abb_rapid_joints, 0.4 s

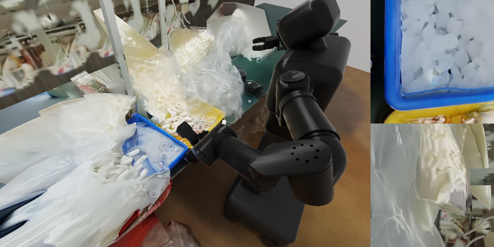R joints 8 -11 -57 -138 -2 54 76, 370 -449 219, 90 34 -27, 35 -94 0, 94. L joints 103 63 79 -139 95 37 22, 265 412 27, 44 -4 -90, -9 -100 0, 17. Camera -10 805 765, 41 -56 -72, -81 -59 0
T_ROB_R: MoveAbsJ [8.1,-11.2,-56.7,-138.1,-2.2,54.2,76.2], vmax, fine, tool0;
T_ROB_R: g_MoveTo 94.4;
T_ROB_L: MoveAbsJ [102.9,62.8,78.7,-138.8,95.1,37.3,22.1], vmax, fine, tool0;
T_ROB_L: g_MoveTo 17.4;

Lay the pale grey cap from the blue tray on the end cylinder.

T_ROB_L: MoveAbsJ [102.5,58.8,88.5,-142.9,85.5,46.5,4.5], vmax, fine, tool0;
T_ROB_L: g_MoveTo 12.4;
